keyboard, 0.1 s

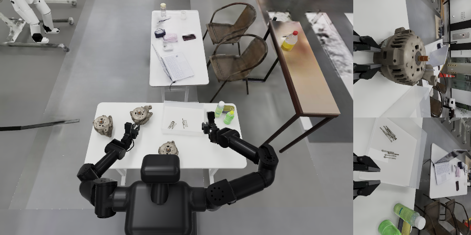R 232 1217 633, -11 71 70, 99 0 16, 18. L -275 1362 688, 23 44 87, 97 0 -25, 24. Camera 1430, 2 87 49, 100 -3 0

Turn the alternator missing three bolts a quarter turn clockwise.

L> a3 s3 e3 x12
